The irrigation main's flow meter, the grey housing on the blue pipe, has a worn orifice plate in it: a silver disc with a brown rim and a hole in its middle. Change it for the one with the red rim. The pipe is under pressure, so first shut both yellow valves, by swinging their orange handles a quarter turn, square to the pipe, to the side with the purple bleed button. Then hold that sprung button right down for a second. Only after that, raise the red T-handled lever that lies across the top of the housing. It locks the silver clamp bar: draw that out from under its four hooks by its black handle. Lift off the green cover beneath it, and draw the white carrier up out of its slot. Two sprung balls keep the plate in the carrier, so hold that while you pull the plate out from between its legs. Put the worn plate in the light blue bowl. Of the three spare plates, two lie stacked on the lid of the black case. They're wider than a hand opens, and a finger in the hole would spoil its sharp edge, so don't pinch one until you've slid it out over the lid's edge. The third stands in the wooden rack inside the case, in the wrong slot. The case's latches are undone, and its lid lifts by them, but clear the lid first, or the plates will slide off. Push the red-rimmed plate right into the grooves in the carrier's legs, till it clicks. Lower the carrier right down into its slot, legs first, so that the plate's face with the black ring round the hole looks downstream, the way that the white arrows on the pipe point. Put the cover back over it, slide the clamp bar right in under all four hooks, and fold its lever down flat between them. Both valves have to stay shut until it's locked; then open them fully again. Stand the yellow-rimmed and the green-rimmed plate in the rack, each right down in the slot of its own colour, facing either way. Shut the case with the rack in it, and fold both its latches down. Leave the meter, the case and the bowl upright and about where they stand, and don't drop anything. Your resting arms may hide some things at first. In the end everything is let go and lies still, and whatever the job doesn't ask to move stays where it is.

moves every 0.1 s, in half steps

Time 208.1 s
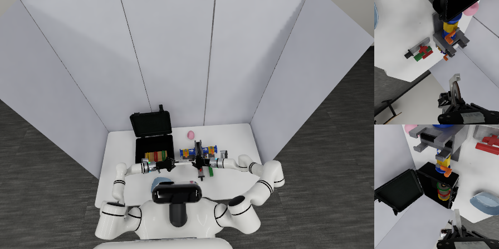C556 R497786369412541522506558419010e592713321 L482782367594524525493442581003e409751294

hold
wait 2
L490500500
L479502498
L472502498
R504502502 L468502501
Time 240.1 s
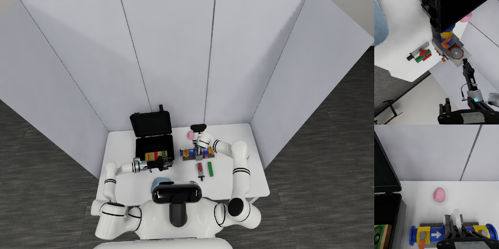C556 R513800412494588548599500512010e556705344 L470779366594525525494442581043e400748294

R504514495
R504514492
R500500500500500500491
R500500500
R503504498
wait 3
R503496498
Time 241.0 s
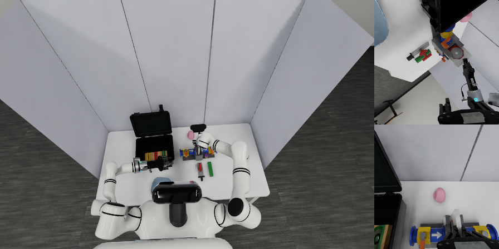C556 R513799412494588548599500512010e557705344 L470779366594525525494442581043e400748294

R505490494
R506484495497500500491
R508482497
R506488501
R501494502
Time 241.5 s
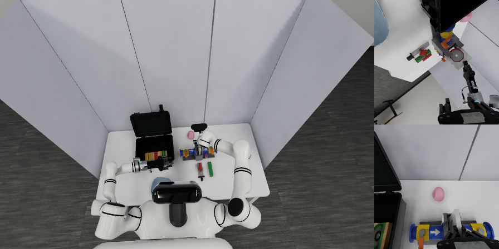C556 R514797411494589546599500512010e558703344 L470779366594525525494442581043e400748294

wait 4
R498502501
R497504502504500499491
R497508502
R497510500504498499491
R500508500
